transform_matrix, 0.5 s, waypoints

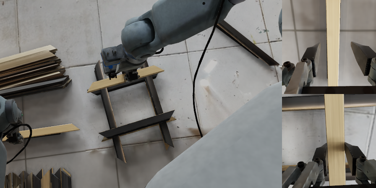R 403 -102 90, 6 16 -98, 94 -34 0, 26. L 462 268 68, 4 7 -100, 88 -47 0, 48. Camera 113 50 1188, 19 -14 -97, -60 -80 0
right matrix: 0.338 0.939 0.062 0.403 0.925 -0.343 0.163 -0.102 0.175 0.003 -0.985 0.090; gripper: 0.026
left matrix: 0.465 0.885 0.038 0.462 0.882 -0.466 0.074 0.268 0.083 0.000 -0.997 0.068; gripper: 0.048

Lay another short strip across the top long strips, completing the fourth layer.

right matrix: 0.335 0.940 0.056 0.401 0.926 -0.340 0.163 -0.100 0.172 -0.002 -0.985 0.084; gripper: 0.000
left matrix: 0.466 0.884 0.037 0.461 0.881 -0.467 0.074 0.268 0.083 -0.002 -0.997 0.067; gripper: 0.049
